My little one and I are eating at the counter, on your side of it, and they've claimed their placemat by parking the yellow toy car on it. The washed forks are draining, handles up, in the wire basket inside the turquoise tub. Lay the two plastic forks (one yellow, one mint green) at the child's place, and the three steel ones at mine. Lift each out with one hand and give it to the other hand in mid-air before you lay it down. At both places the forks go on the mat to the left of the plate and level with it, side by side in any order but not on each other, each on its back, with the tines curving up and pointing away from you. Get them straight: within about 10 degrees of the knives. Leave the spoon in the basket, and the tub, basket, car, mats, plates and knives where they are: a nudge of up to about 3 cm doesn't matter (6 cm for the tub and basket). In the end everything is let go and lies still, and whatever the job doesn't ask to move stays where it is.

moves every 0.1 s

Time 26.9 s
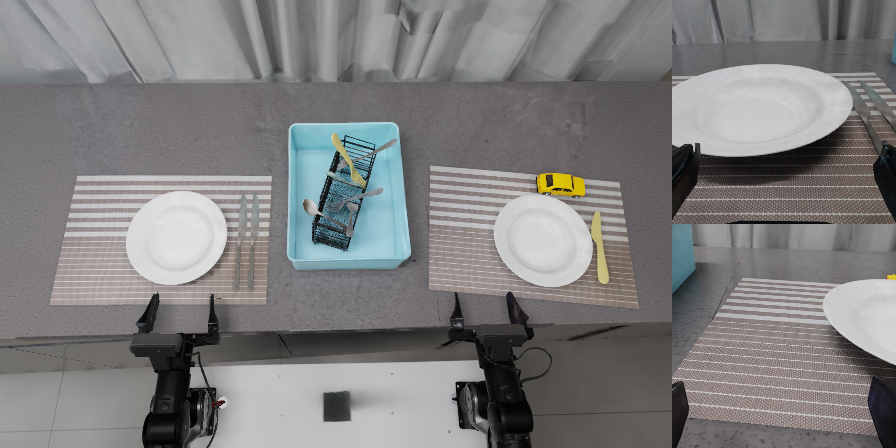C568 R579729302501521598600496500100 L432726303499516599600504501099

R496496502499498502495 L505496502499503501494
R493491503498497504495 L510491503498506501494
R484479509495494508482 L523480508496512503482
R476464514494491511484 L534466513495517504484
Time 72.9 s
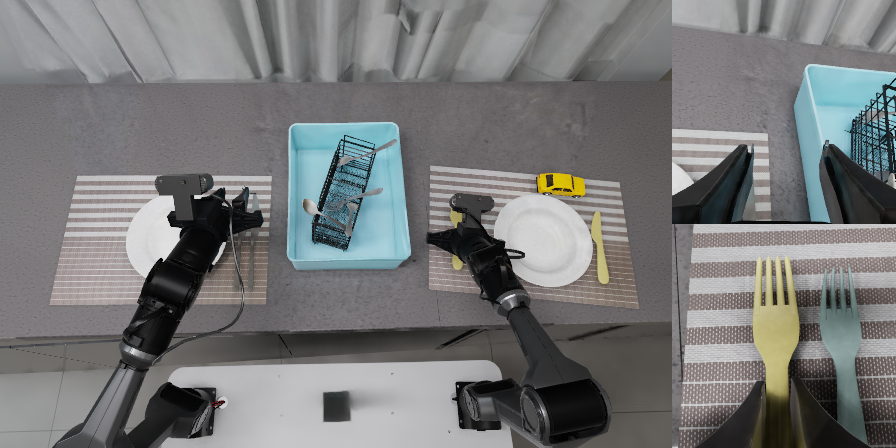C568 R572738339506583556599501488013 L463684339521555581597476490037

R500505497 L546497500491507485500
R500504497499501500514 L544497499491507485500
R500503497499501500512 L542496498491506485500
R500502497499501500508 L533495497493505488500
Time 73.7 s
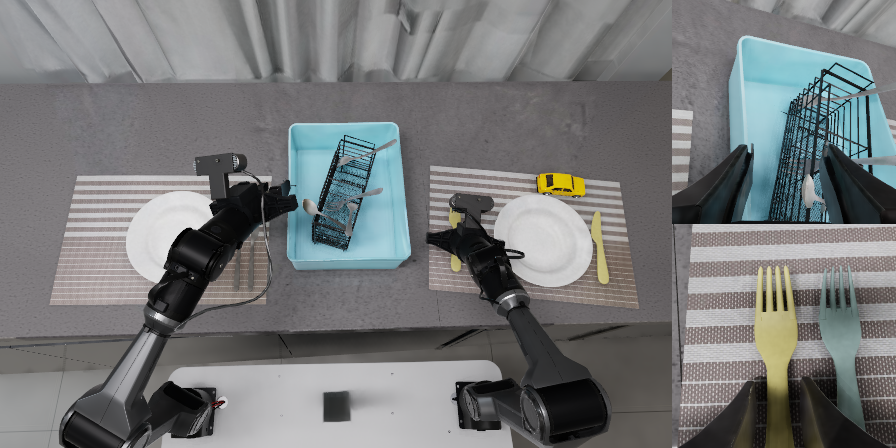C568 R572738339507583556599500488024 L480685342536560571591460488037

R507469494500501501500 L506492493500502495500
R497461492503501507500 L505492493501502496500
R486458489505501512500 L504492493501502496500
R468457488509502521506 L504492493501502496500
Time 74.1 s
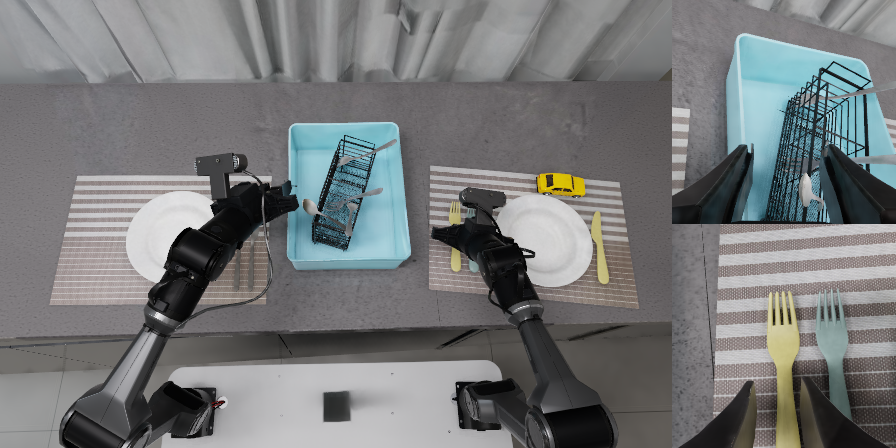C568 R571725337501580559599509487025 L480685342537560571590459488037

R456457488512503528506 L504492493501501497500
R446457488513502533506 L504492494501501497500
R442457489513502536500 L503492494501501496500
R441457489511502538500 L503492494501502497500
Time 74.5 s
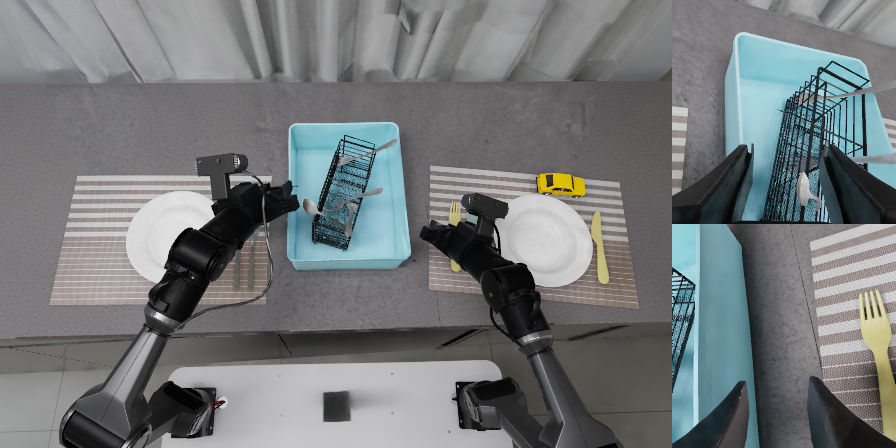C568 R554711333477568570590542489032 L481685342537560571590458488037

R443456489509502540500 L503492494501502497500
R448458490507502539500 L503492494501502497500
R452460490505502537500 L503492494501501497500
R464469493502502530500 L503492493501501497500
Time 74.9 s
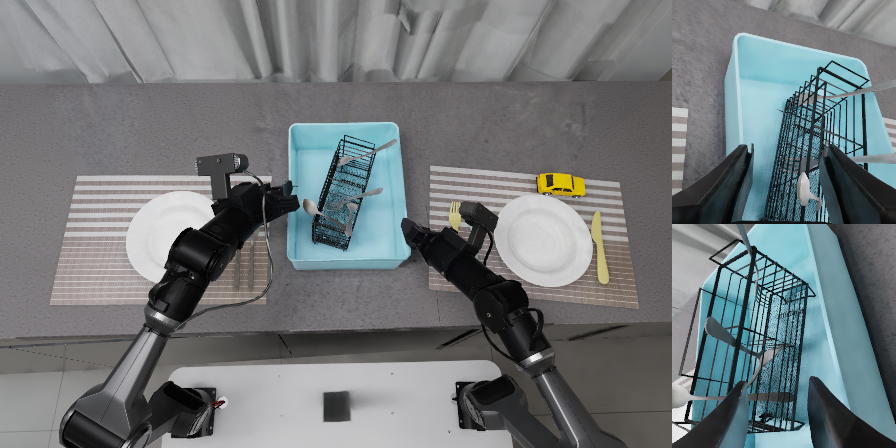C568 R538700329454550574567574491032 L481685342537560571590458488037

R475476496501502523500 L503492494501501497500
R487485499501502514500 L503492494501501497500
R493490500501501509500 L503492494501501497500
R497493501501501505500 L503493494501501497500
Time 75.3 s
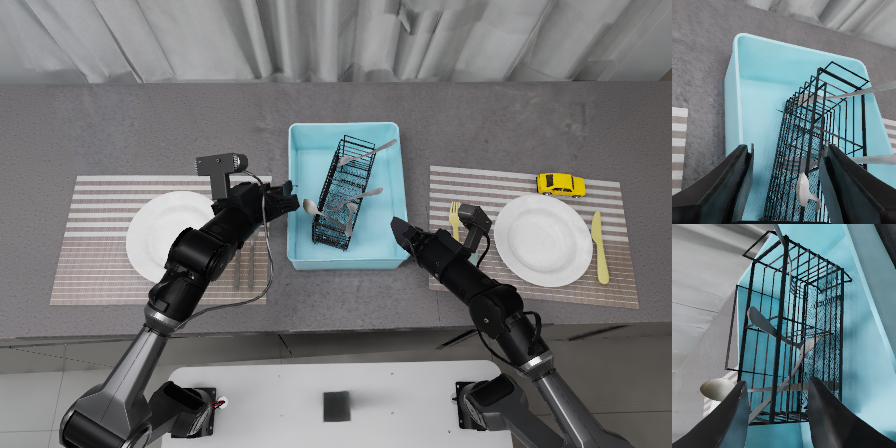C568 R533696328449544574557582490032 L481685342537560571590458488037

R499494502501501504500 L503493493501502497500
R499495502501501503500 L503493493501502497500
R499495502502501503500 L503492493501502497500
R500495502502501503500 L503493494501501497500
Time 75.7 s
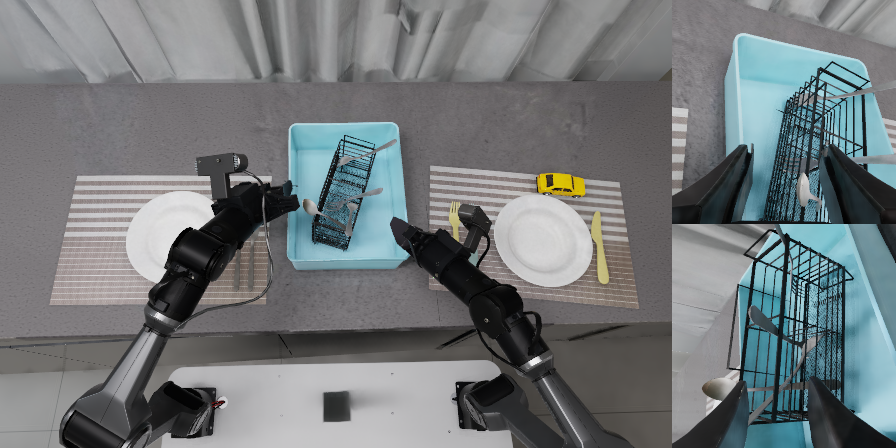C568 R533696328449544574556582490032 L481685342537560571590458488037

R500495502501501502500 L503493494501501497500
R499495502 L503493494501501497500
R499495502 L503492493501502497500
R499494502501501503500 L503493493501502497500
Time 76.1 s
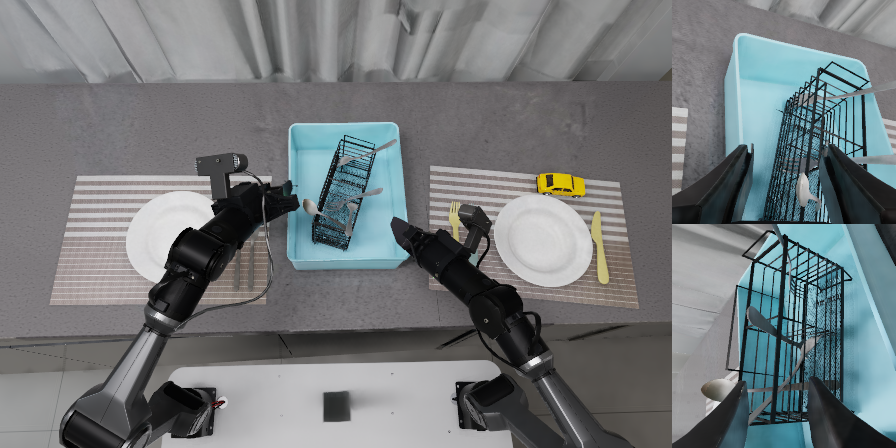C568 R533696328449544574556582490032 L481685342537560571590458488037

R499494502502500503500 L503493494501502497500
R499494502502500503500 L503492494501501497500
R499494502 L503492494501501497500
R500495502 L503492494501501497500
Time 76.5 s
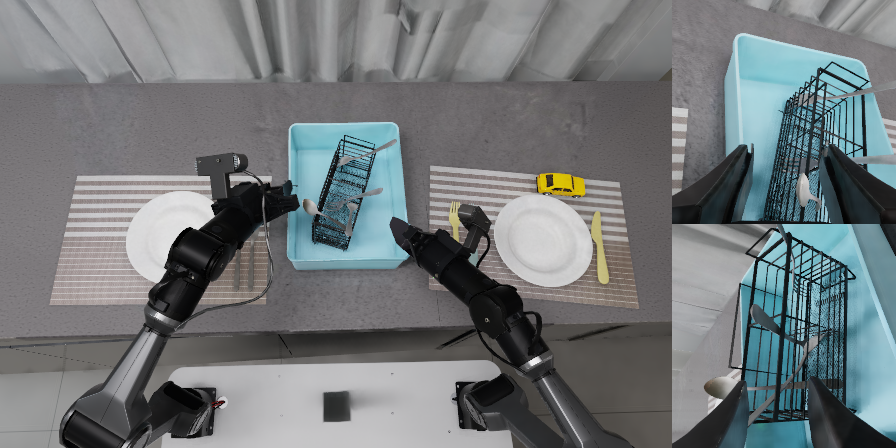C568 R533696327448543574555583491032 L481685342537560571590458488037

R500496502 L503493493501502497500
R500496502 L503493493501502497500
R496493507499500498507 L503493492501502497500
R491490512497498495507 L502493491501501497500
R485489520493499487510 L502492491501501497500
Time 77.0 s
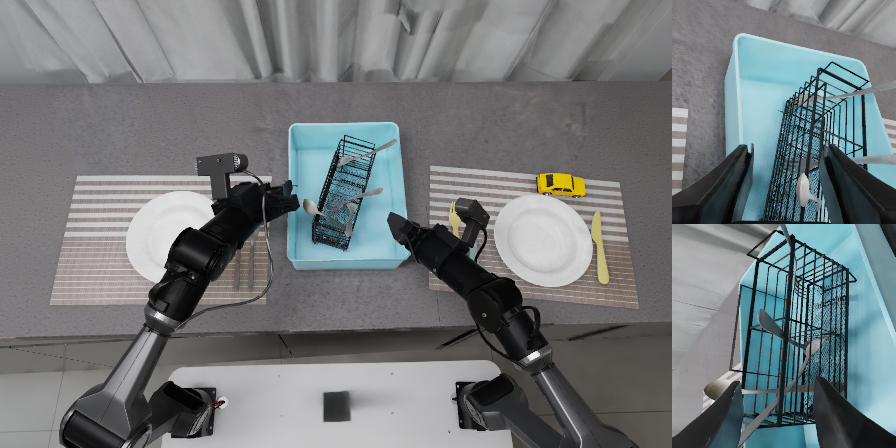C568 R532695329449545573558581490038 L481685342537560571590458488037

R482491526490500481507 L502493490501501497500
R485494529491505481500 L501493489501502497500
R489497530495508482500 L501492488501502497500
R491503527498507489500 L500493488501502497500
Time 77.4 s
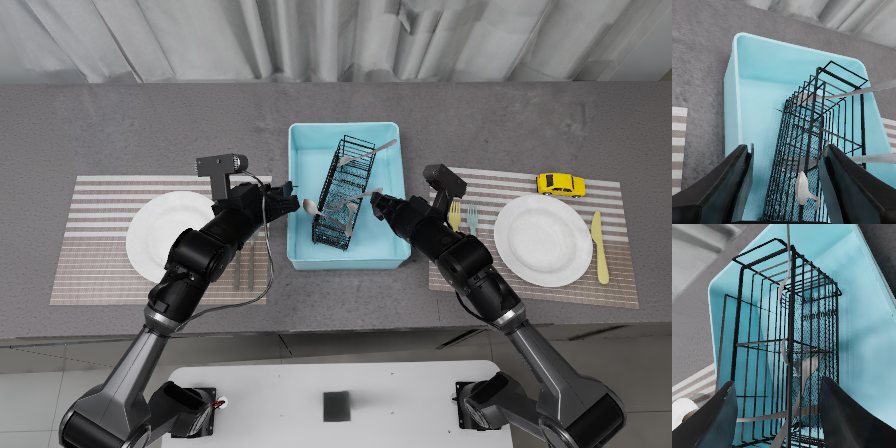C568 R526693339464564568575563480045 L481685342537560571590458488037

R492507525500505495500 L500493488501501497500
R493508521501502499489 L500494488
R492507519503500501489 L501493487501502497500
R494501515504500502485 L501493488500501495500
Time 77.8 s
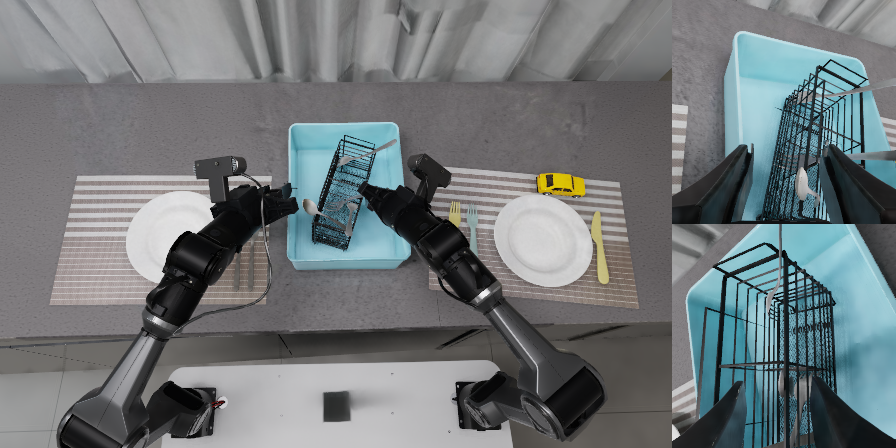C568 R523699344469567568577560476035 L480685341537560571590458488037

R496497512504500502490 L501494488499500493500
R499495508503500501484 L501494488497497488500
R500494506503500501487 L501494487495495483500
R500492505504500501482 L501493487494493478500
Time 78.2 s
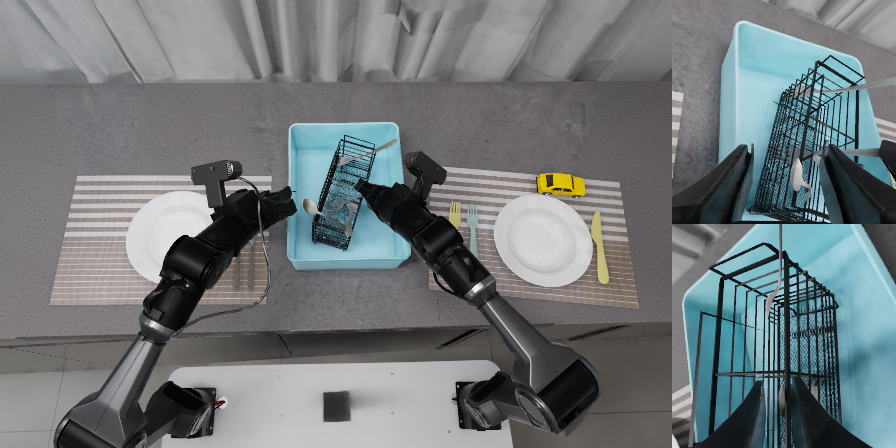C568 R522701347469567568577560476013 L480686339539560570588452492037

R500491505504500501487 L501491489494492476500
R500491505504500501500 L502490489494492475500
R500492504503500501500 L502489489493492474500
R500491503503500501500 L502489489493492474500
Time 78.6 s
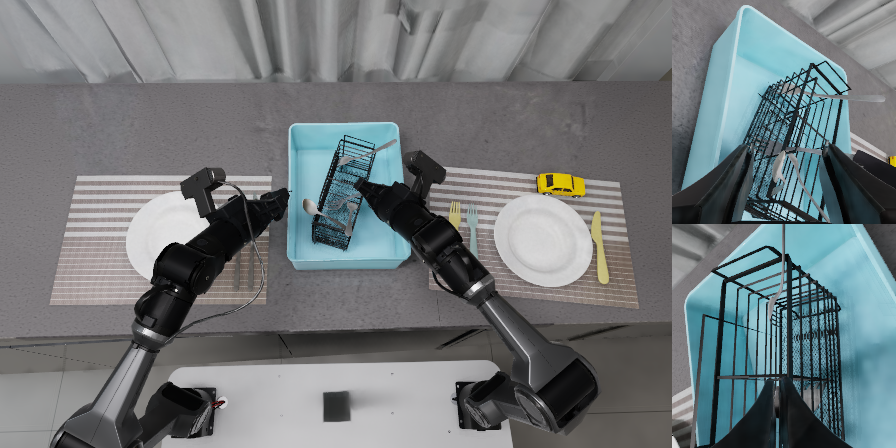C568 R522701348469566569576560477002 L480686337545556570573432507037

R501491502503500501499 L502489489494492474500
R503488501503500501499 L503488489494491474500
R505486499503500501499 L503488490493491474500
R509477496504500501499 L502488490493491474500
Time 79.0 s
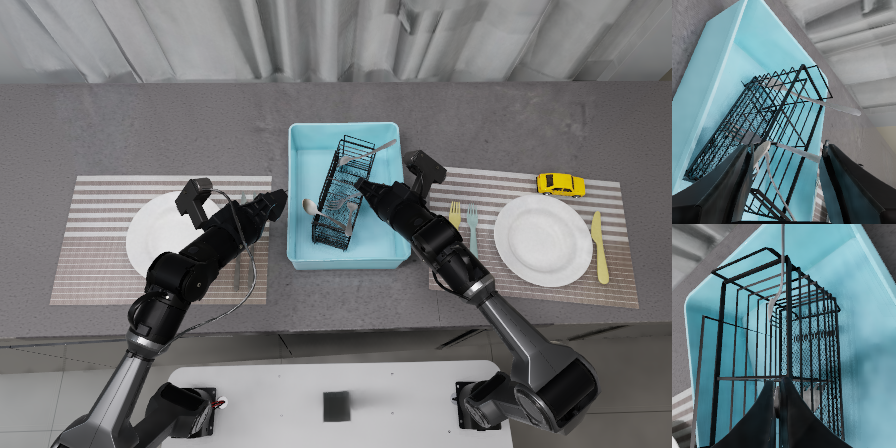C568 R522701348469566569576560476002 L480685335549551571555419520037

R512469493504500501499 L502489490493492474500
R514455490505500502499 L502489490493492473500
R514446488505500503499 L502489491493492473500
R513437486506499503499 L501489491492491473500
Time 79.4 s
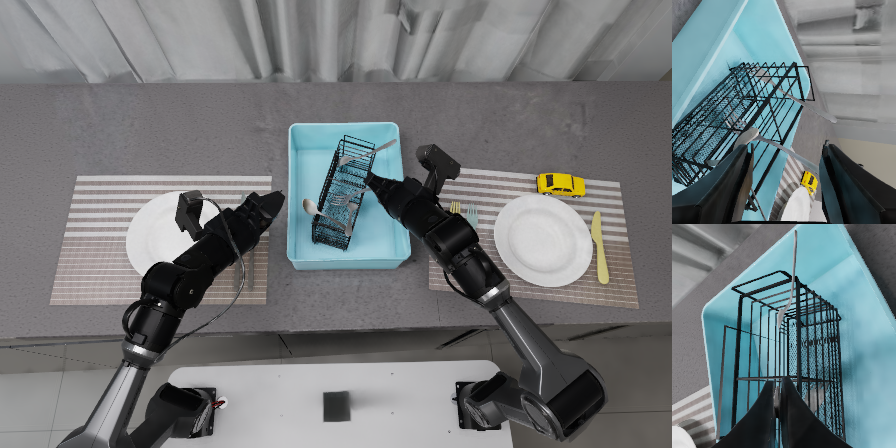C568 R526690346469564570576561477002 L480685333553545572533411531037

R513432485505499503499 L501489491492491473500
R512431483505497502499 L500489491492491473500
R511431482506496502499 L500490491492491473500
R503441480509490502499 L500491492492492474500
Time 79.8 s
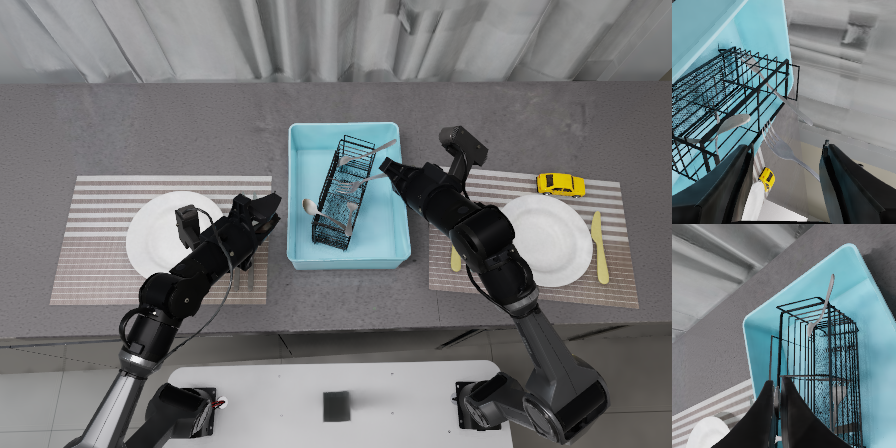C568 R529672342467561572575563480002 L480684332555540574512409540037

R494450480513484502499 L499491492491492473500
R483463481519478502499 L499492492491492474500
R475468481524474503499 L499493492491492475500
R470475484529474504499 L499493493493493479500
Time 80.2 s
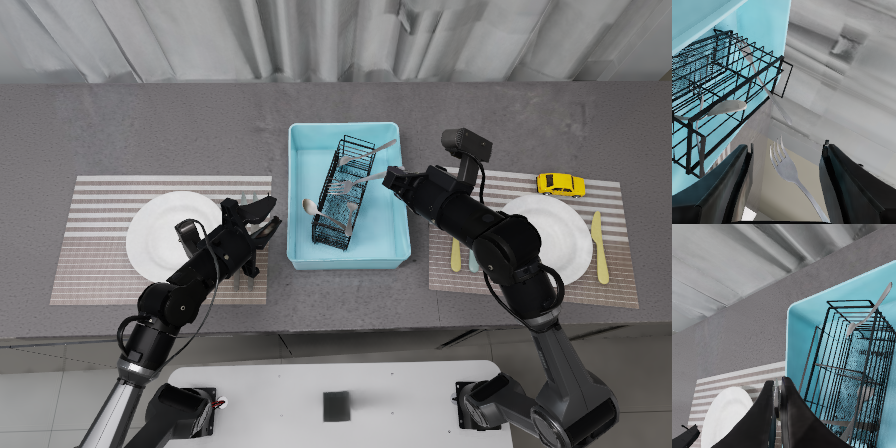C568 R524661336449549571576564511002 L479684330556534576486414548037

R469481488531477505499 L500493494494495483500
R473486494532483504499 L501493495497497487500
R477488499532489505499 L502494494498499490500
R479493503531495503499 L502494494499500492500
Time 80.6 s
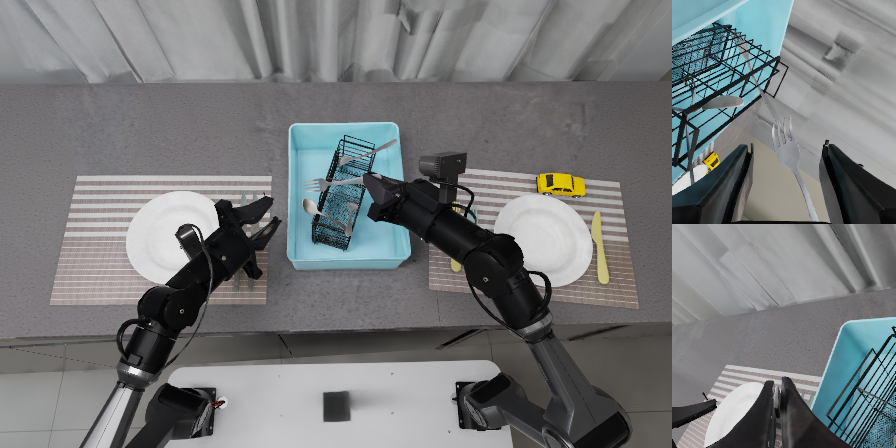C568 R515663334433527570570555546002 L478684330555532577478417550037

R481497506530500501499 L502494495499500493500
R481505507528505497499 L502495495499500494500
R481510508526509495499 L502495495499500494500
R480510505523510493499 L502495495499500494500
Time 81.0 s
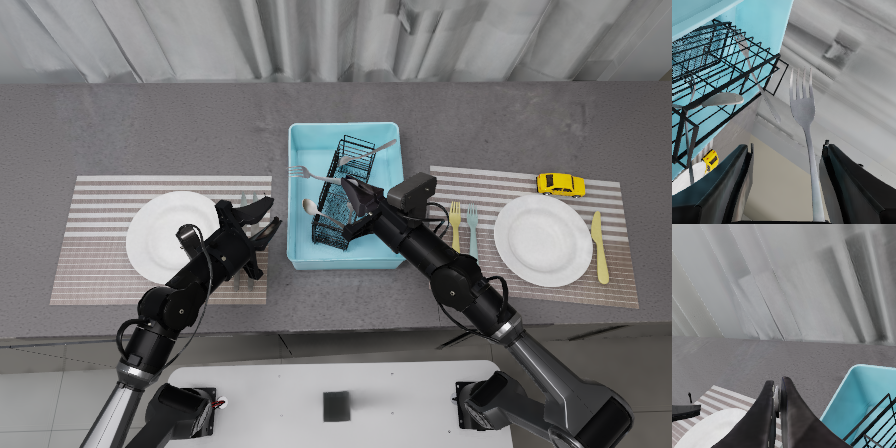C568 R506668335434509575573535559002 L479684330556531577477417550037

R487507503516510493499 L502495495499500494500
R487509501514512491499 L501495495499500494500
R482510494515513489499 L501495495499500494500
R475511486516512486499 L501496496500500496500
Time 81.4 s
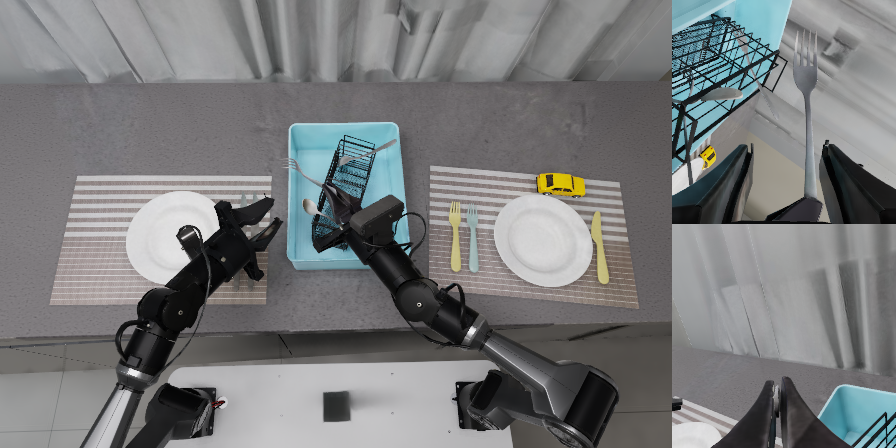C568 R498673334444502583582517555002 L479683330556530577476417551037

R478508484513509487499 L501497497500500497500
R485503485510506490499 L501497497499500497500
R494497491507503495499 L501497498499499496500
R498493494505501498499 L501497498499499496500
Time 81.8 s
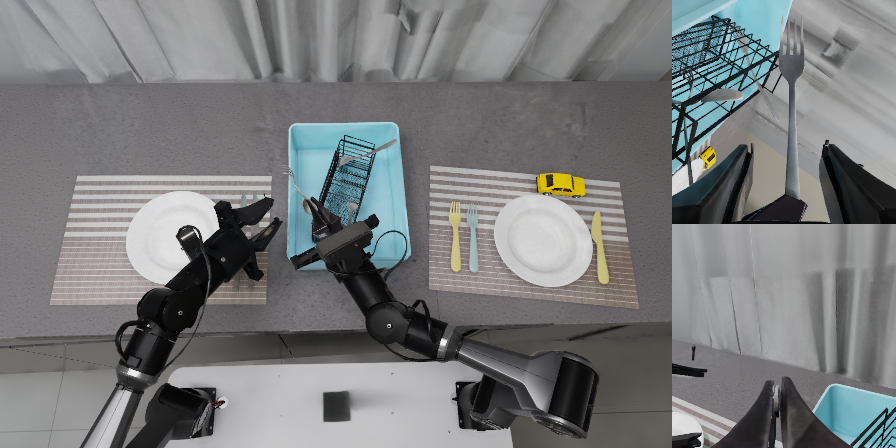C568 R493677330450500587587504550002 L479684330556531577475417551037

R500492496504500499499 L501497498500500497500
R499492496503499499499 L501497497500500497500
R498493496503498499499 L502497497500500497500
R498493496503498499499 L502497497500500496500
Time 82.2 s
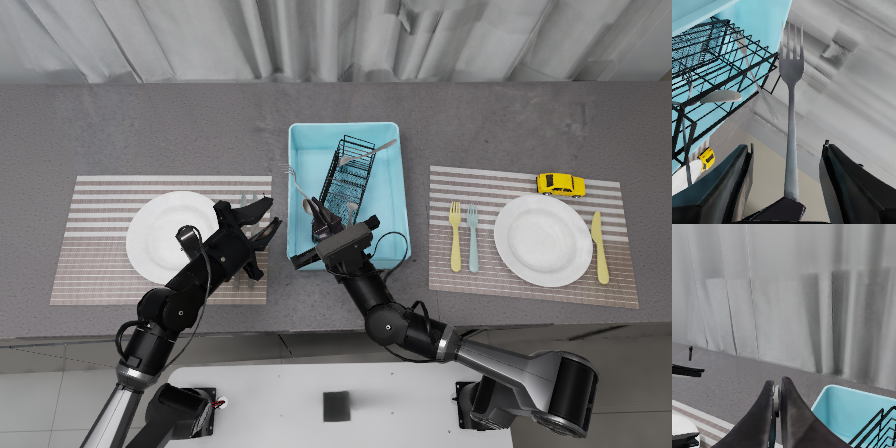C568 R494677330451499587587503549002 L478683330556530577475417550037

R498493496503498499499 L502497497500500497500
R498493496503498499499 L502497497500501497500
R498492496503498499499 L502497496499501496500
R498493496503498499499 L501497497499500497500
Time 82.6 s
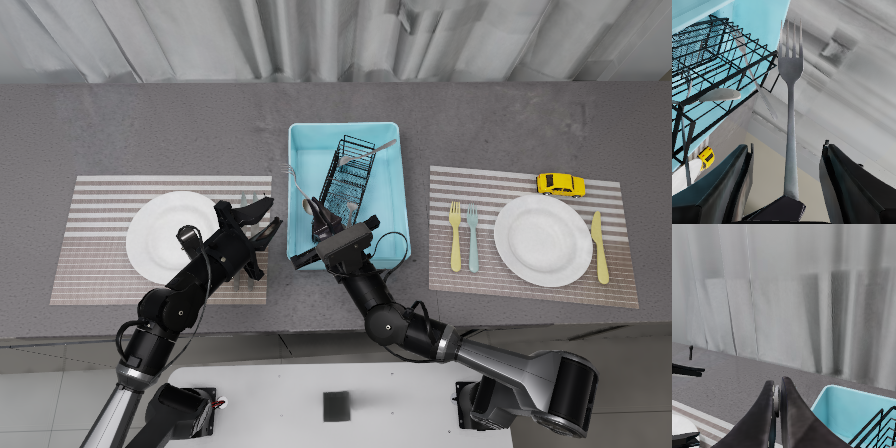C568 R494677330451499587587503549002 L479683330556530577475417550037

R498493496503498499499 L502498496499500497500
R498493496503498499499 L502498496499500497500
R498493496503498499499 L501497497499500497500
R498493496503498499499 L502497497500501497500
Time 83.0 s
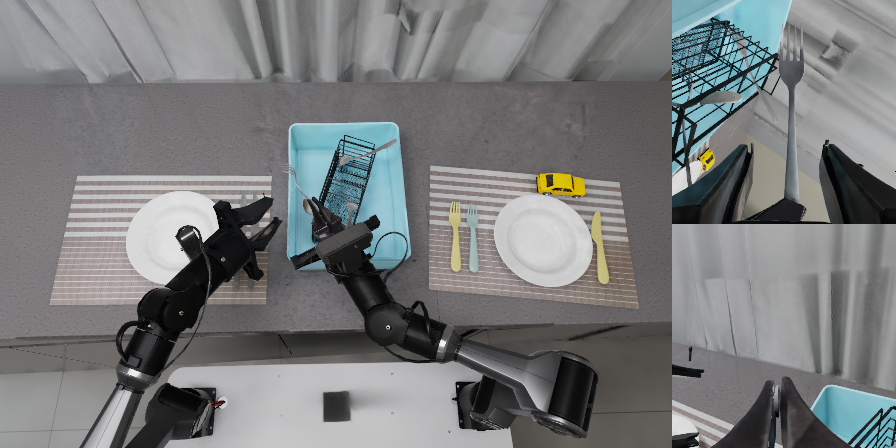C568 R494676330452499587587503548002 L478684330556530577475417550037

R498493496503498499499 L502497496500501497500
R497493497503498499499 L505497501499501497500
R497494498502498499499 L508497506499500497500
R497495499 L513498515499500498500
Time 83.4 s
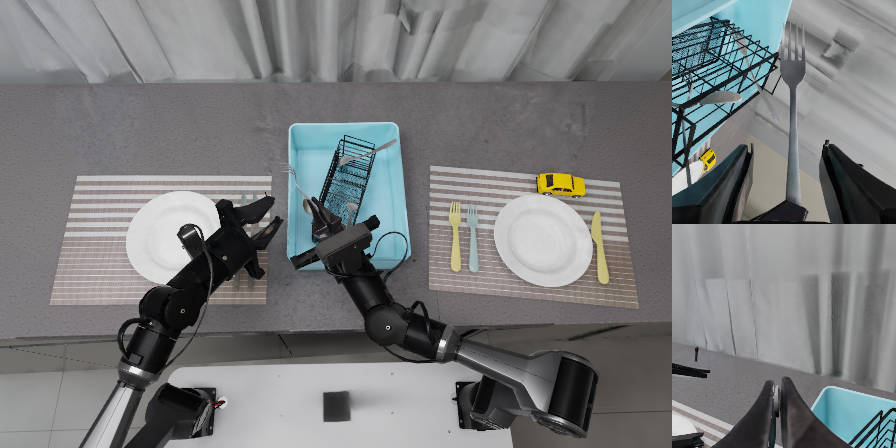C568 R494676330451499587587502549002 L479684331556531577476417551037

R497496500 L519498522499500499500
R496496500 L520498524
R496496501 L520497522500500498500
R497496502 L517497519
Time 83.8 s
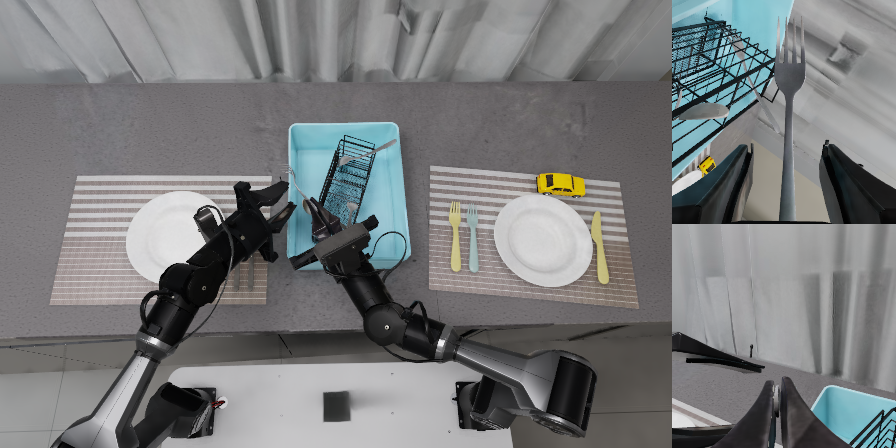C568 R493677330451499587587501549002 L485686339555534576478418552037

R497496502 L514496516
R497495502 L510495512502500497500
R497495502 L508493508502500497500
R498495501 L506491503502500497463
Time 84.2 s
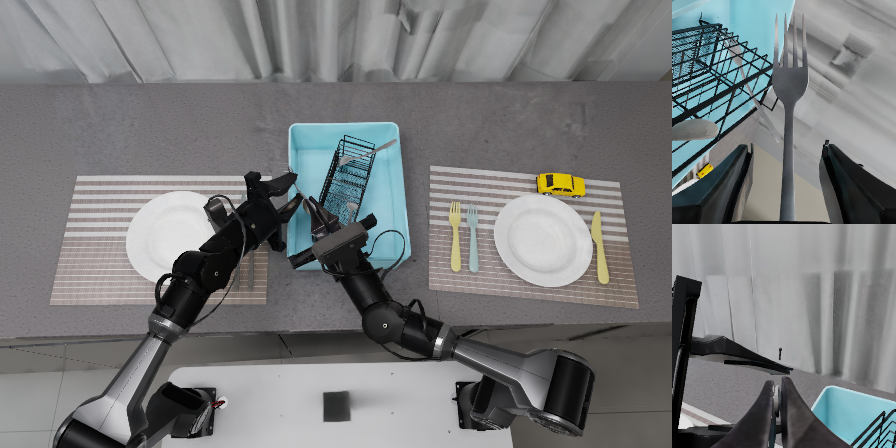C568 R493677331451500587587500549002 L488688344555534576479418553037

R499495500 L504489500502500496463
R499494500 L502488498502500496479
R499494500 L502489498502500497495
R499494500 L502489497501500496495
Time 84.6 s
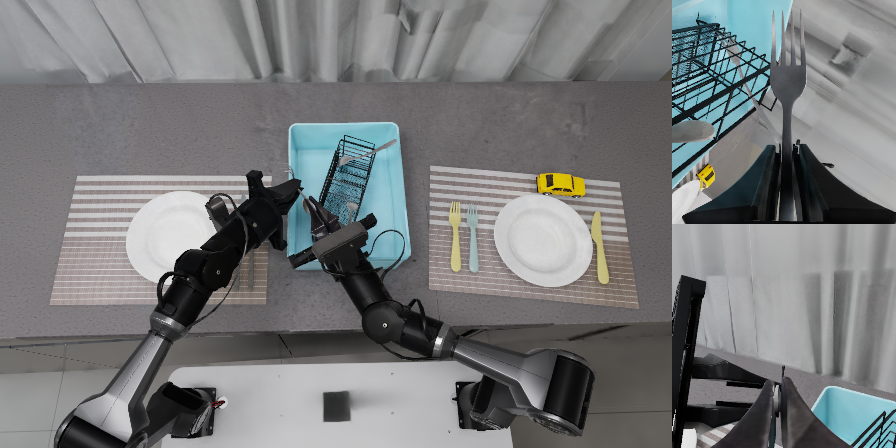C568 R493677331451499587587500549002 L488688345555534576479417552006

R499494500 L502489497501500496500
R499494500 L502489497502500496496
R499495500 L501489497501500496496
R499496499 L502490497501500496496
R499496499 L502491496501500496496
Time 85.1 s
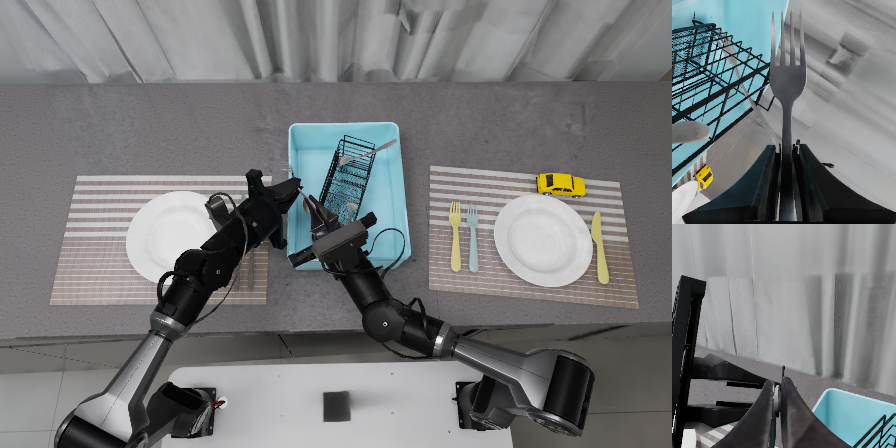C568 R492677331450499587587500550002 L488688345555533577479417551006

R499497499 L502491496500500496496
R499497499 L502491496500500496496
R499497499 L502491496500500496496
R499497499 L502491496500500496496
R499497499 L502491496500500496496
R500497499 L502491496500500496496
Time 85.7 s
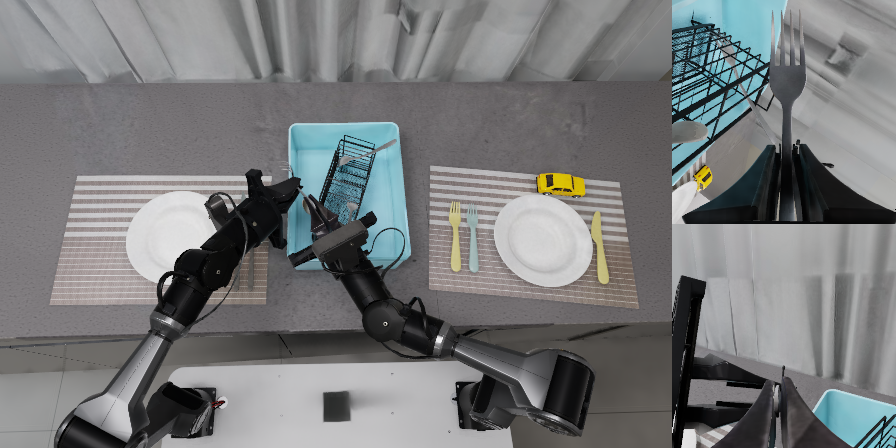C568 R492677331450499587587500550002 L488687345555533577479417551006

R500498499 L502492496500500496496
R499498499 L502492496500501496496
R500498499 L502492496500501496496
R500498499 L502492496500500496496
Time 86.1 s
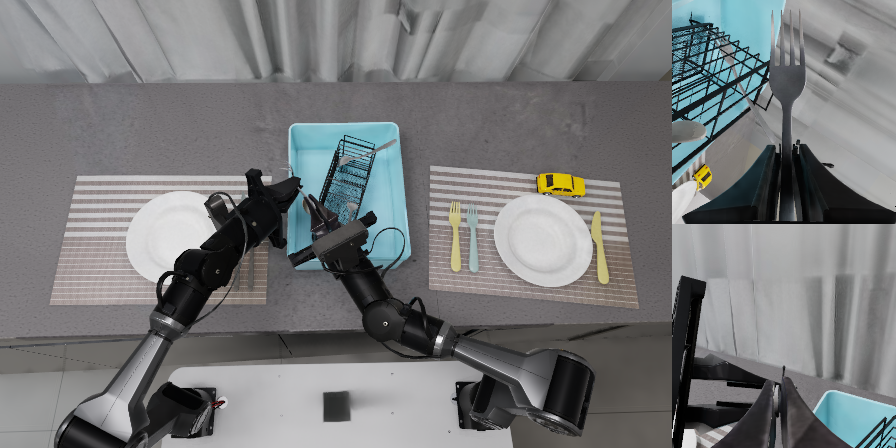C568 R492676331450499587587500550002 L488687345555533577479416551006

R500499499 L502493495500500496496
L502493495500500496496
R500498498 L502493495500500496496
R500499498 L502493496500500496496
R500499499 L502493496500500496496
L502493495500500496496
R499499499500500501536 L502493496500500496496
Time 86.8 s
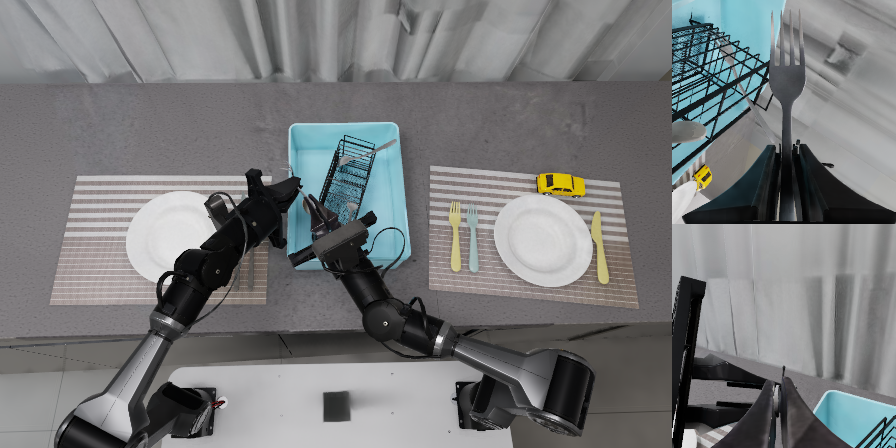C568 R492676331450498587587500550007 L488687345555533577479416551006

R499499499500500501536 L502494497500500496496
R501500494500500501524 L501494498500500497496
R504502490500500500505 L500495499500500497496
R511504481500499499500 L500495499500500496496
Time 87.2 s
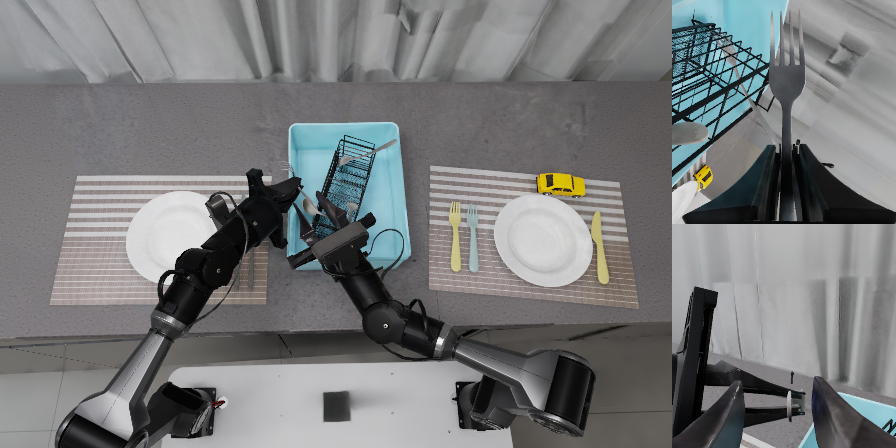C568 R492675330449498586586502551037 L489688345555533577479417551006

R519506475500499498500 L500494499500500497496
R526508481499497497500 L498495500
R529510489498495494500 L496496502
R529514497497491491500 L492497503501499501496
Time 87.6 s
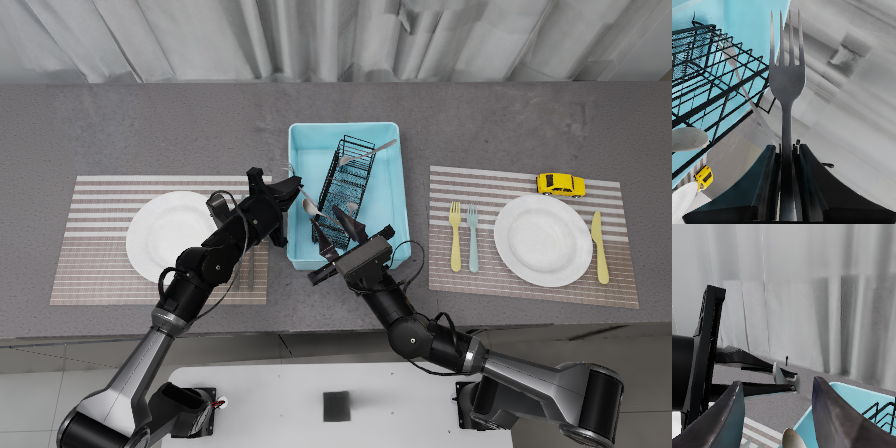C568 R500675324445499583583501556037 L488689346555534576479417551006

R527517499496488488500 L489498503502499503496
R521520496494486486500 L485499502504500507496
R517522492492485485500 L483499502505500510496
R513525487491484484500 L485499500505501510496
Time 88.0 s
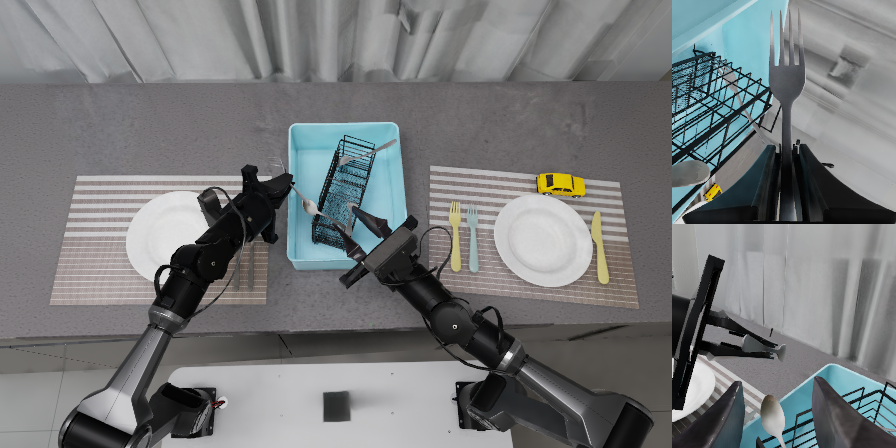C568 R508678323433510573573492568037 L484690348551536578487414549006

R511526483489484484500 L488497499504501507496
R510527481486485482500 L493495497503501504496
R510525482483487481500 L496493496
R514523484482490479500 L498493496
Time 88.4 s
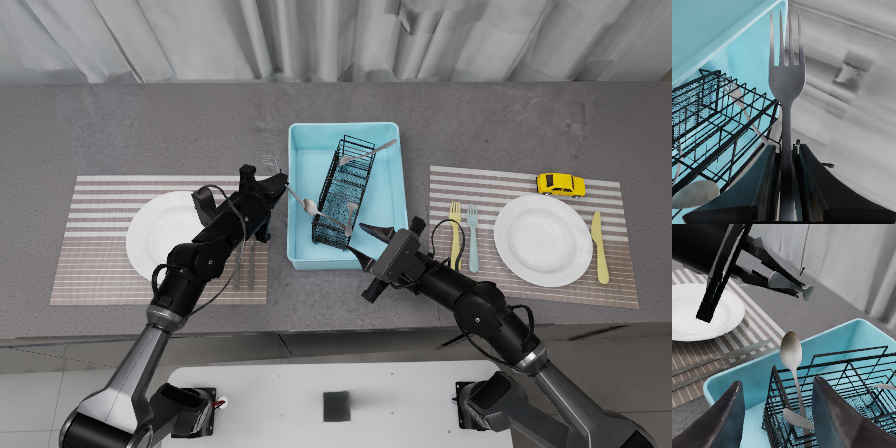C568 R513685316427536558556483581037 L482691349550538578493412547006

R515520486481492479500 L499492496
R519518492480496478500 L499492496
R520517496479499478500 L499492496
R515513499482501483500 L499492496
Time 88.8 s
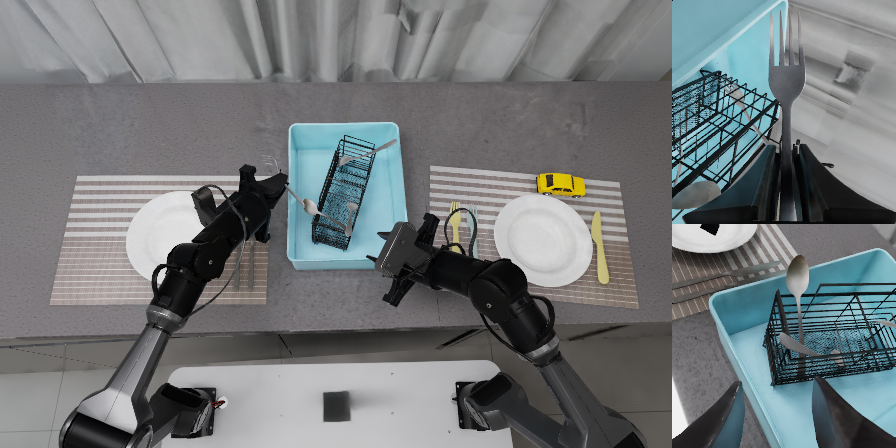C568 R523689314441565548547479586037 L482691349550538578493412547006

R509511500485502489500 L499492496
R499508500490501497500 L499492496
R492507500492500502500 L499492496
R488505499494499504500 L499492496
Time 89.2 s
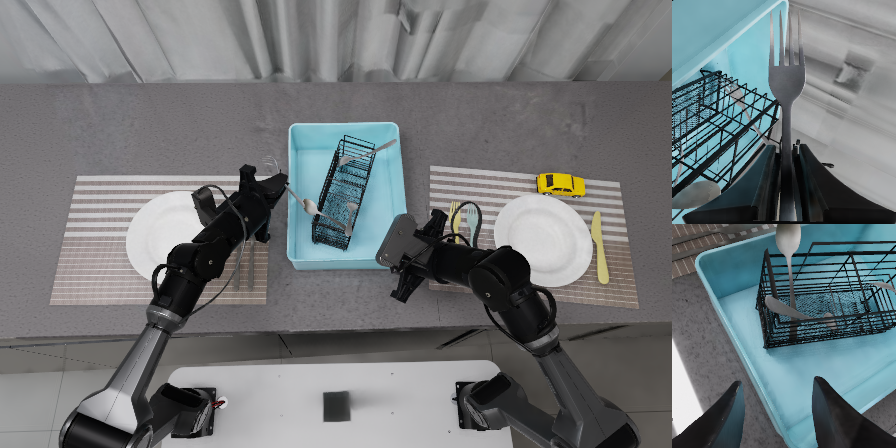C568 R527690315450574545547480586037 L482692349550538578493412547006

R487505499495499505500 L499492496
R487505499495499505500 L499492496
R486505498495498505500 L499493497
R486505498495498506500 L499495497
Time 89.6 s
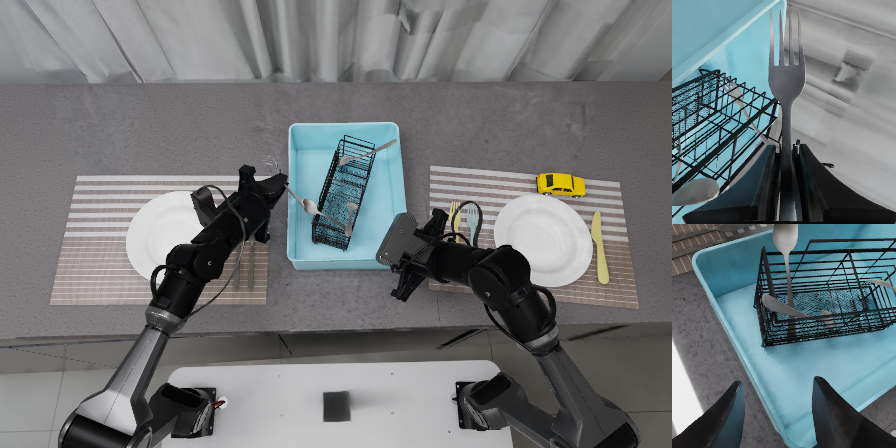C568 R527690315451574545548480586037 L482691348550538578493412547006

R485505498495498506500 L499495497
R485505498495498506500 L500495498
R485505498495498506500 L500495498
R485504498495498506500 L500495498
R485505498495498506500 L500495498
R485505498495498506500 L500495498
R485505498495498506500 L500495498
R485505498495498506500 L500495498
R485505498495498506500 L500495498
R487504498496499505500 L500495498
R490502498497499504500 L500496498
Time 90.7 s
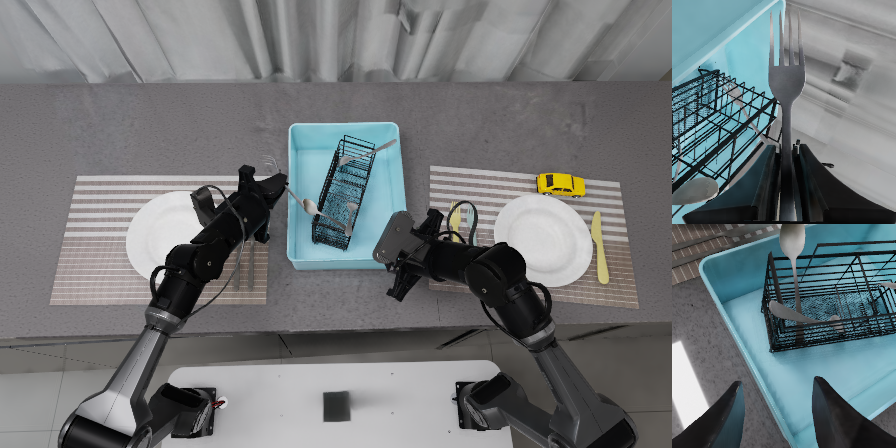C568 R525691315448574543548483586037 L482691348550538578493412547006

R494501498498499503500 L500496498
R495500497498499502500 L500496498
R495500498 L500496498
R496500498 L500496498
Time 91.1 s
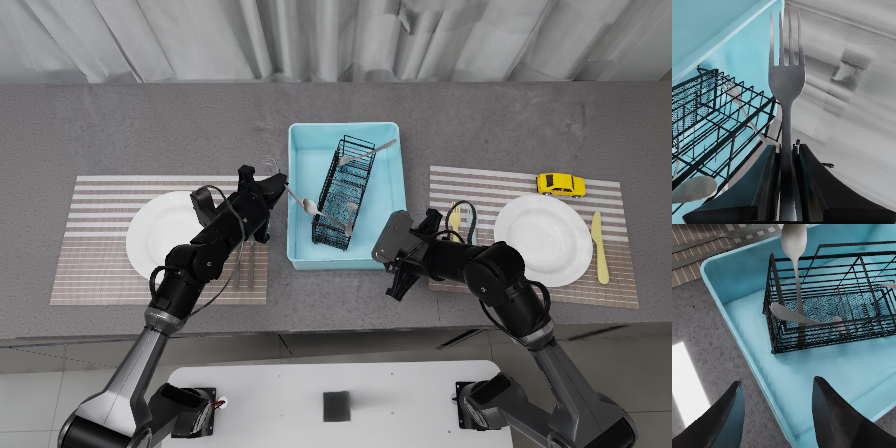C568 R525691315448574542548484586037 L482690348550537578493412547006

R496500498 L500497499
R496499497
R496499497
R496499497
R496499497
R496499497
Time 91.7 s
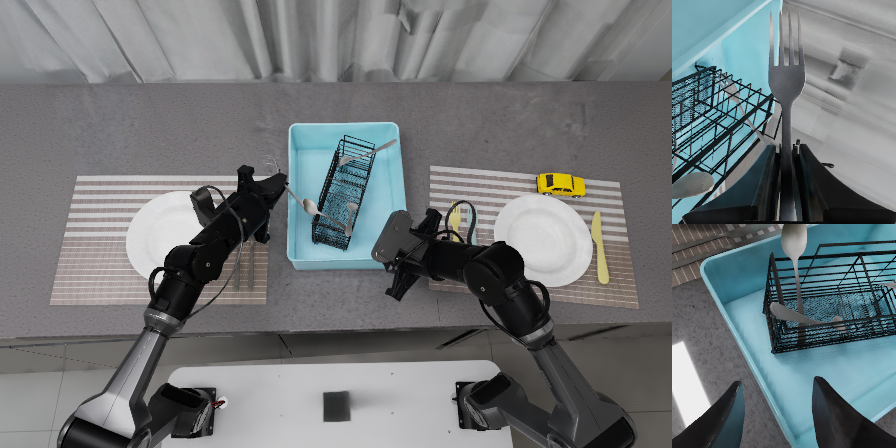C568 R525691315448574542548484587037 L482690348550537578492412546006

R496500497
R497500498
R498500499
hold
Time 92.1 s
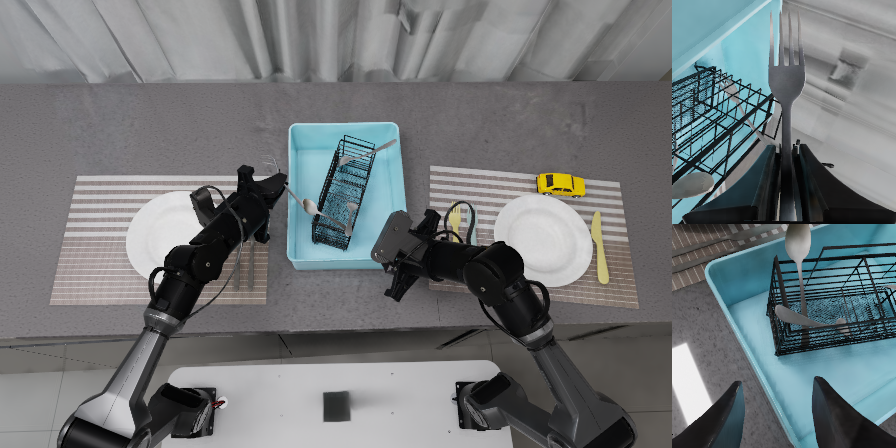C568 R524691314447574542547485587037 L482690348550537578492412546006

hold
R497501501501499498500 L492503499501500504496
R496501502503498495500 L485506499501500508496
R493502507508496487500 L468514496503501518496
R491502513512495482500 L455522494504502526496
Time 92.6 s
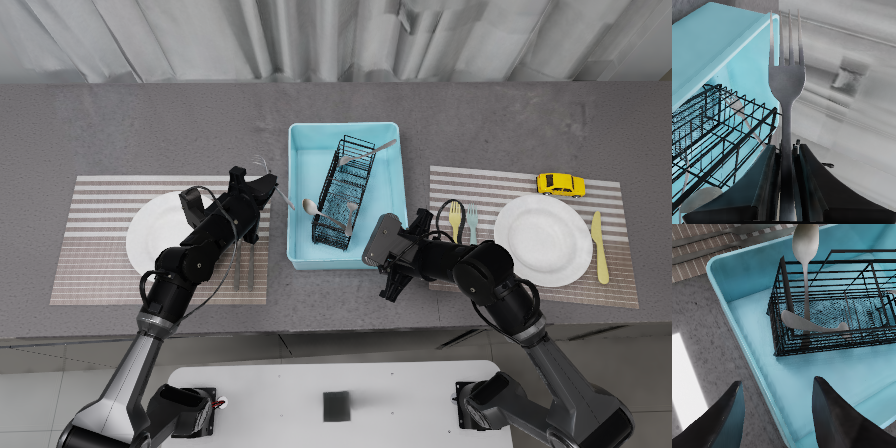C568 R521692315451576542542478588037 L475691347546540579501410544006

R490502517517495478500 L444529492504505534496
R490502520520496476500 L440532491504506538496
R492499520523496477500 L440535490502508539496
R493496521524496479500 L440536489500509539496
